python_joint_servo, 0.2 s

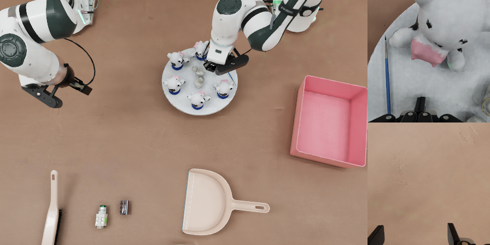R joints 34 1 -16 -125 7 112 48, 432 -356 219, -26 0 -97, -52 -85 14, 77. L joints -10 14 -41 -140 23 149 -93, 308 146 85, 4 0 -100, 41 -91 2, 1. Camera 871 32 1047, -34 -2 -94, 0 100 -2
right.servo_j([0.599, 0.025, -0.275, -2.190, 0.121, 1.956, 0.830])
right.gripper.move(0.077)
left.servo_j([-0.171, 0.246, -0.710, -2.438, 0.396, 2.603, -1.617])
left.gripper.move(0.001)

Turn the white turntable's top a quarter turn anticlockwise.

right.gripper.move(0.078)
left.servo_j([-0.192, 0.290, -0.695, -2.429, 0.406, 2.617, -1.686])
left.gripper.move(0.000)
